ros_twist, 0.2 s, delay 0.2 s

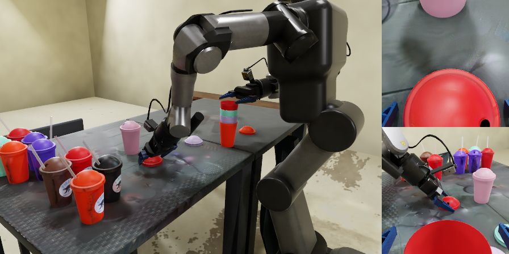R 282 8 212, 33 93 -15, 94 -33 0, 100. L 415 354 12, 66 -11 -74, -16 -99 0, 100. Camera -309 1040 459, 58 -75 -30, -79 -62 1

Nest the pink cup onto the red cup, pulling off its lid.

right_twist: {linear: {x: 0.000, y: 0.000, z: 0.000}, angular: {x: 0.00, y: 0.00, z: 0.00}}
right_gripper: {position: 0.101}
left_twist: {linear: {x: -0.004, y: -0.002, z: 0.065}, angular: {x: 0.00, y: 0.02, z: 0.00}}
left_gripper: {position: 0.101}
